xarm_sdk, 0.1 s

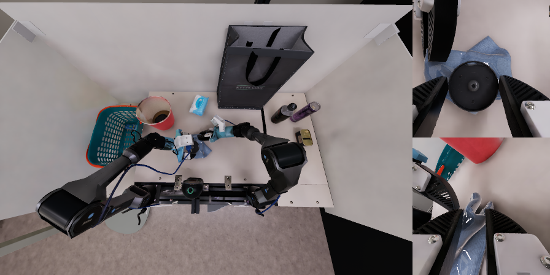R 310 9 50, 0 91 -42, 67 -31 -68, 30. L 240 53 60, 8 -57 -82, -99 -14 0, 71. Camera 110 -25 690, 28 0 -96, 1 -100 0
right.set_servo_cartesian([309.6, 9.1, 50.4, -121.7, -37.4, 20.8])
right.set_gripper_position(268)
left.set_servo_cartesian([240.4, 53.3, 59.5, -179.8, -35.2, -82.2])
left.set_gripper_position(638)

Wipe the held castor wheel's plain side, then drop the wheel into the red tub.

right.set_servo_cartesian([312.4, 6.3, 43.4, -123.4, -36.8, 20.9])
right.set_gripper_position(250)
left.set_servo_cartesian([233.0, 56.1, 53.7, -177.7, -34.5, -81.4])
left.set_gripper_position(499)
